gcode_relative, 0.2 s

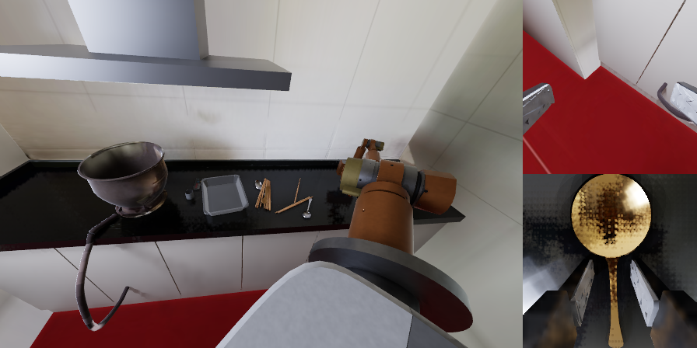R 276 -1067 12, 0 0 -100, -83 -55 0, 26. L 668 448 -88, 76 -2 -65, 1 -100 3, 84. Base. Head -47 38. Camera 101 -40 681, 52 -61 -59, -72 -69 7

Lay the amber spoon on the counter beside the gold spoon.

T1 G91 G1 X-0.5 Y2.1 Z17.2 A0.3 B0.3 C0.2 S26.1
